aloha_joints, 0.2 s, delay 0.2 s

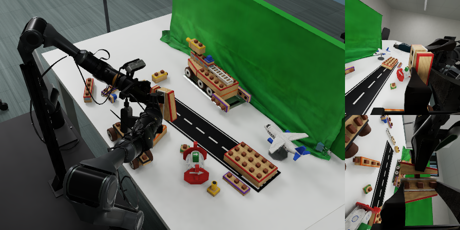R joints 37 62 -29 -26 -14 -67, 256 -70 232, 70 66 -27, 19 18 96, 77. L joints -30 86 -36 51 -54 -47, 264 -14 223, 35 -93 -8, -90 -36 25, 31. Camera -192 -832 994, 41 62 -67, 84 -55 0
[-0.531, 1.509, -0.636, 0.898, -0.943, -0.826, 0.31, 0.654, 1.081, -0.501, -0.447, -0.250, -1.178, 0.77]

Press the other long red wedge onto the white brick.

[-0.544, 1.515, -0.647, 0.889, -0.929, -0.820, 0.00, 0.654, 1.080, -0.501, -0.447, -0.250, -1.178, 0.35]
